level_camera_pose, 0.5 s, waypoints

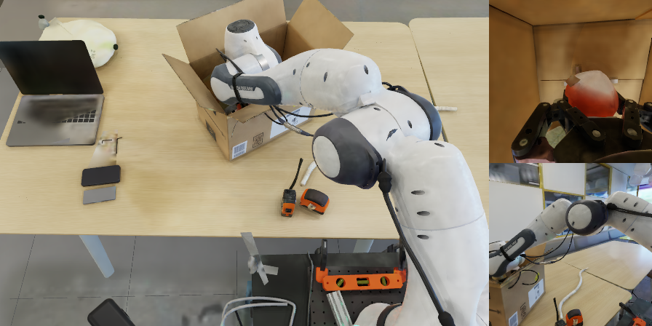R 4 918 646, 2 100 -9, -49 9 86, 69. Camera 972, 1 89 46, 100 -1 0
R501730411502600491451509586069

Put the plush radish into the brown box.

R500730414501600494451506587088
